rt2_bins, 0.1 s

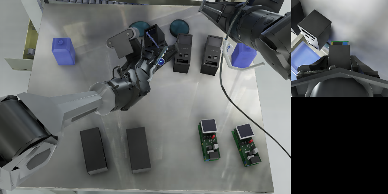R 376 -145 247, 72 8 -69, 19 93 31, 56. L 429 -9 49, 80 -24 -55, -12 84 -53, 40. Camera -4 20 712, 41 -1 -91, 1 -100 2

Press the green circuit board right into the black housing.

0 128 128 128 128 128 128 88 126 128 127 142 123 124 255
